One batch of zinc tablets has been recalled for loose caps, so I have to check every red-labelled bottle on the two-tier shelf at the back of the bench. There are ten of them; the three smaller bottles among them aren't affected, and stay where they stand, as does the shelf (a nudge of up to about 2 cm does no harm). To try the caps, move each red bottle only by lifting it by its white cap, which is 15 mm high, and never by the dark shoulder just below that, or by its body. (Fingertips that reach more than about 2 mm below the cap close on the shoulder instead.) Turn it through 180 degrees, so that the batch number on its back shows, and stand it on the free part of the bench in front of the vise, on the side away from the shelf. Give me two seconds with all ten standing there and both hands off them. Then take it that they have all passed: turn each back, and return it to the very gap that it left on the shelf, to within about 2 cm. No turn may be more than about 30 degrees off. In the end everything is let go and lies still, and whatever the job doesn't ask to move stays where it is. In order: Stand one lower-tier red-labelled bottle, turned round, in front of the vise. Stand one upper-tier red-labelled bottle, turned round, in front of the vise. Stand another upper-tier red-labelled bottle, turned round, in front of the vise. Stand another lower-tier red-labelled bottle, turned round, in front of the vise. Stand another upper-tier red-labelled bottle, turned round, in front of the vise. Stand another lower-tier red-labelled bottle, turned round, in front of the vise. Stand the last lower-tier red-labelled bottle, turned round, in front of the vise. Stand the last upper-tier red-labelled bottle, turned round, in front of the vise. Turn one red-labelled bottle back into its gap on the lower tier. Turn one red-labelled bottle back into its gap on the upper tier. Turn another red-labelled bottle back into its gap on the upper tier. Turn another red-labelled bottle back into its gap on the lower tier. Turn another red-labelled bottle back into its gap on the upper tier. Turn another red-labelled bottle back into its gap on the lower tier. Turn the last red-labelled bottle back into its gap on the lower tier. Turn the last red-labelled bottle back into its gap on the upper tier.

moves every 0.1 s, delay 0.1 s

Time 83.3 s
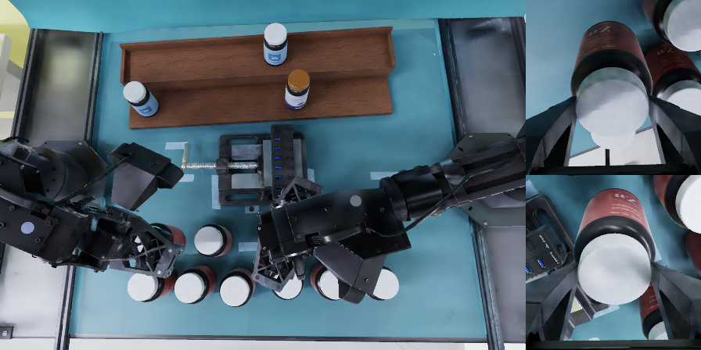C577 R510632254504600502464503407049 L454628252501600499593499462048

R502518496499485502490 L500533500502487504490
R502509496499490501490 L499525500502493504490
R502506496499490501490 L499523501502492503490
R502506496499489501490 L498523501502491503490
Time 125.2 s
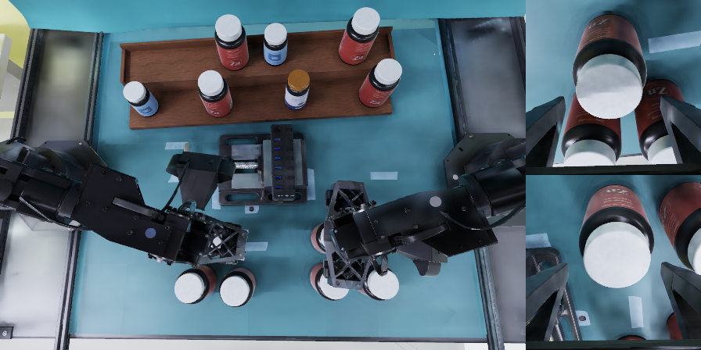C577 R531640254502600501492501400065 L475639252498600500599502488066

R500508499 L498509501
R500508499 L498509501
R500508499 L498509501
R501507499 L498507501
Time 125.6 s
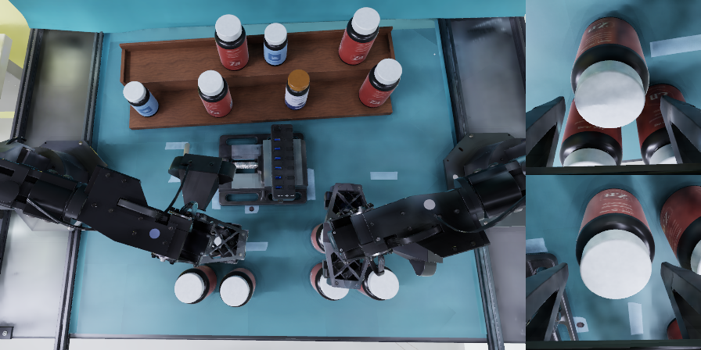C577 R532643253502600501492501400065 L475642252498600500599502488066

R500503500 L498505501
L498503501
L498502501
L498502501
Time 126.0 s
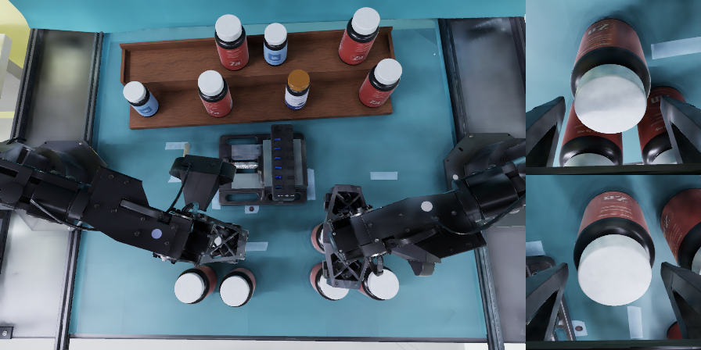C577 R532644253502600501492501400065 L475643252498600500599502488066

L498502501
hold
hold
hold
R500500500500501500470 L500500501500500500469
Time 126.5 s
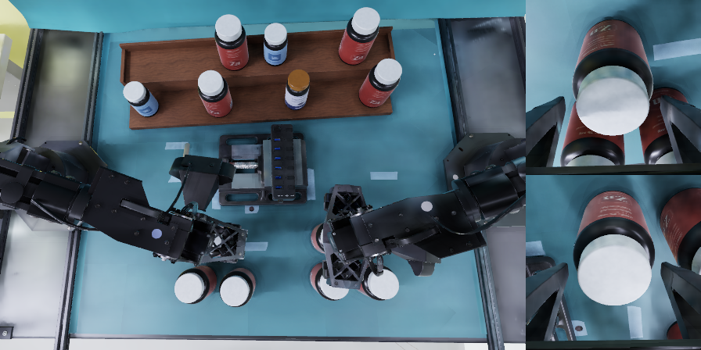C577 R532644253502600501492501400065 L474643252498600500599502488066

R500500500500501500470 L500499501500500500469
R500500500500500500482 L500499500500500500481
R500500500500500500489 L500500499500500500488
R500500501500500500489 L501500500500500500488
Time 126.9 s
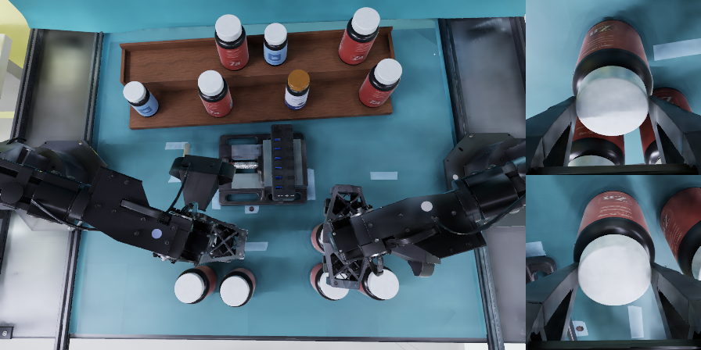C577 R532644253502600501491501400047 L474643252498600500599502488048

R500500500500500500489 L500499500500500500488
R500494500 L500493500
R500487500 L501487499
R500477500500508500490 L501474499500509499490
R497466500500517502490 L504462499499517498490
R495459498500522504490 L504454499499522497490
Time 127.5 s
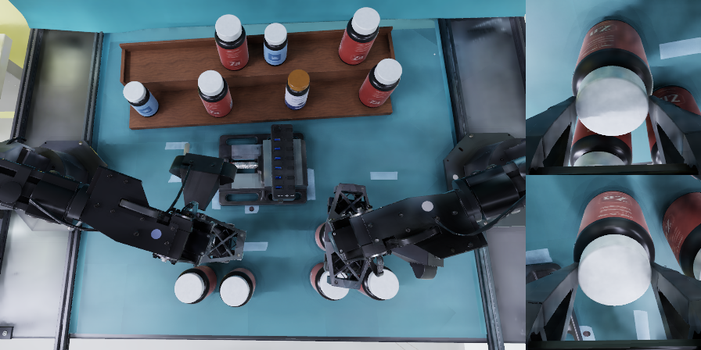C577 R533640254506600502481503402047 L473639253495600502597506478048

R495456499499523504490 L504451499498523497490
R496455500499522504490 L504450501498523496490
R496456501499522504490 L503450503498523496490
R496456505499523504490 L501454511498523496490
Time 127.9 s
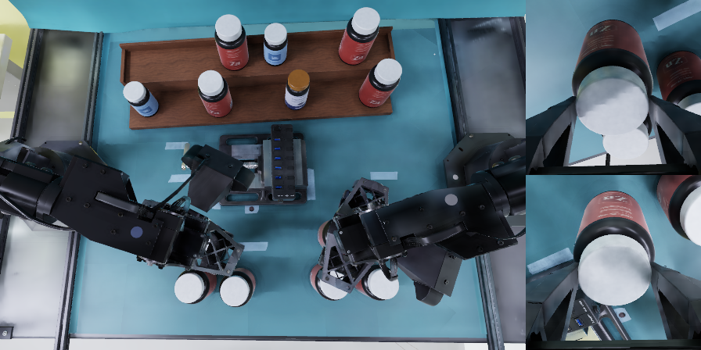C577 R533629254505600502454504411047 L474626253495600502586505450048

R497457509499523503490 L500457519499523497490
R497459515499523504490 L500462528499522497490
R497462521499524504490 L500466532498521496490
R497468526499524504490 L499470535498521496490
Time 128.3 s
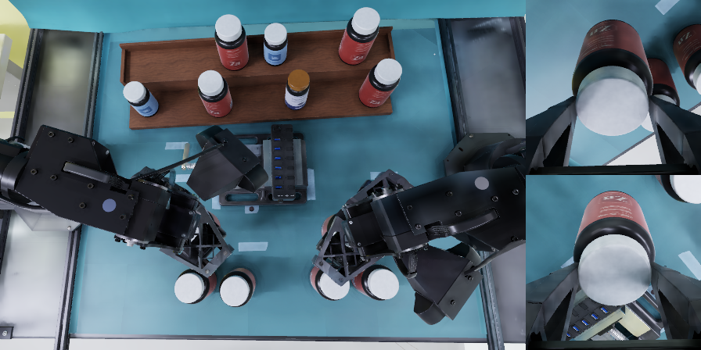C577 R533619257506600501431505428047 L473616260494600502567505426048

R498473530500524504490 L498473536498521496490
R499480532500524504490 L497476536499522496490
R499485534500524504490 L497478536499522496490
R501488534499524504490 L497480537499522496490
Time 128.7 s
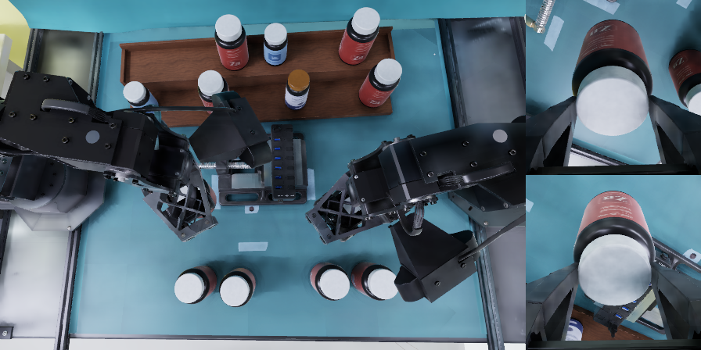C577 R533614267504600501413504451047 L471611273495600501542503409048

R502491535500525503490 L497482539499521496490
R503493534500525502490 L497485539499521496490
R503493534500524502490 L497486539499522496490
R503493534500524502490 L496488538499522497490
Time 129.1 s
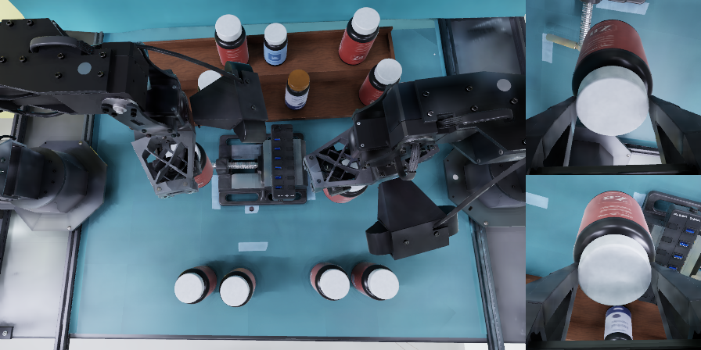C577 R534614279505600500402505480047 L470609287495600500514501401048

R503493534500524502490 L496489538499522497490
R503493534500524503490 L497489538499522496490
R503494534500524503490 L497489538500521496490
R503493534500524503490 L497490538500521496490
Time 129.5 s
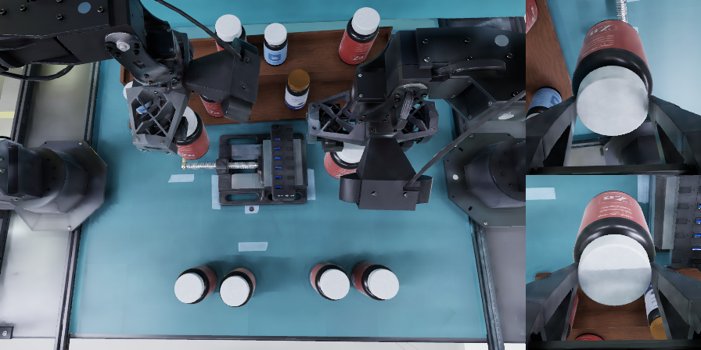C577 R535614290504600499401504509047 L468609300495600499484499401048

R503494534500524502490 L497491538500522496490
R503494534500525502490 L498492539500522496490
R502494533500525502490 L498493539500522497490
R502497533500524502490 L499495539500521498490
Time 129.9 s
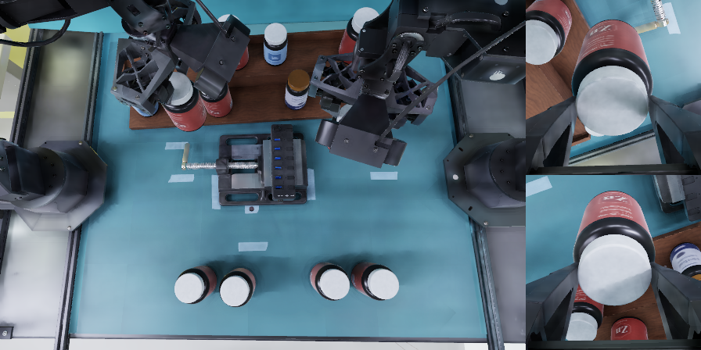C577 R536614301504600499408504539047 L466608313497600499456498410048

R501498533501524503490 L499495539500522498490
R500500534501524502490 L499495540499522498490
R499502534500524502490 L498495540499522498490
R500504534500524502490 L498495539500521498490
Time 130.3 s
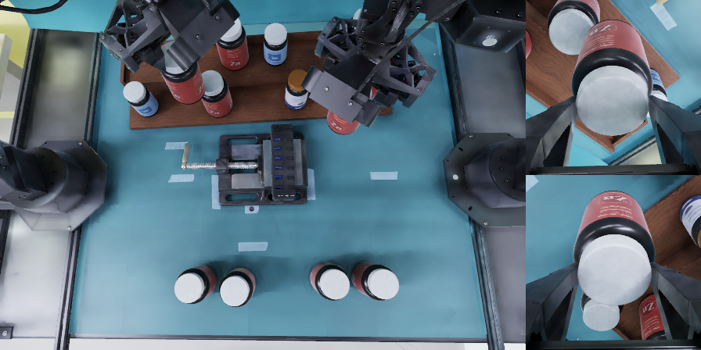C577 R538616312504600498423504564047 L465608327497600499431497428048

R499505534501524502490 L498495539500521498490
R499507533501524502490 L498496538500522498490
R498508532501524502490 L497496540500522498490
R499511533501524502490 L497500539500522497490
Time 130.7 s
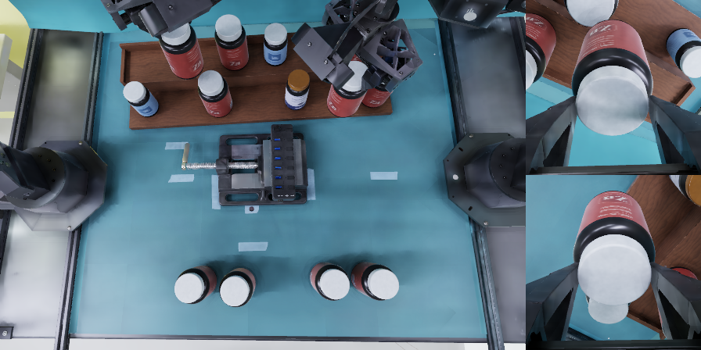C577 R539620322503600498446504584047 L464608340497600499413497451048

R499513532501524502490 L497505539500522498490
R500517530501524502490 L498515532500522498490
R500520526501524502490 L499522526500522498490
R500523519501523501490 L500526515500521498490
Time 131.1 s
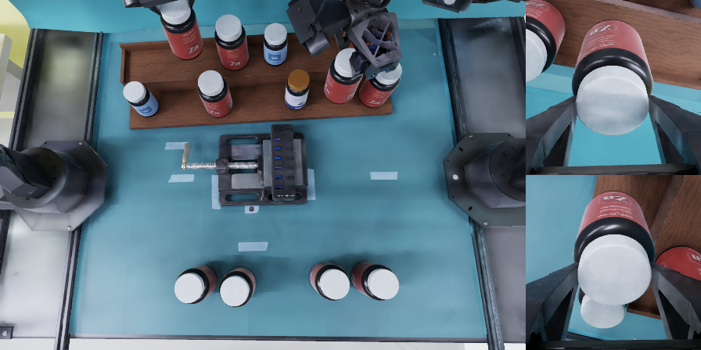C577 R539626332502600498473502596047 L463613351498600499402497478048

R500522511500520501490 L500527506500518498490
R500518507500516501490 L500523501500514498490
R499515505501514501490 L500518500500513499490
R500513504501513501490 L499514500499512499490
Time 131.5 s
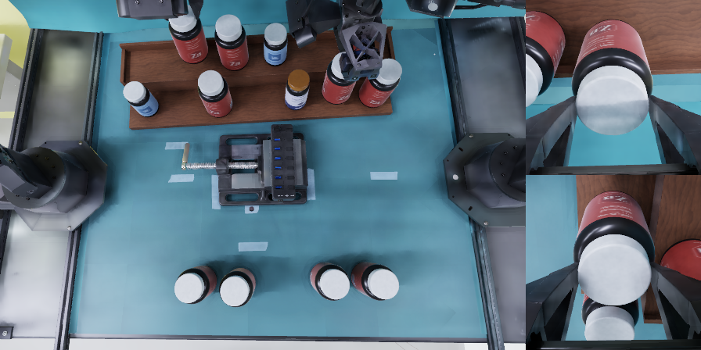C577 R539634334502600498494502600047 L463623353498600499400498499048

R499510503501511501490 L500511499499510499490
R500508503501509501490 L500509499499508499490
R499507503501508501490 L500508500500507499490
R500504503501505501490 L500505500500505499490
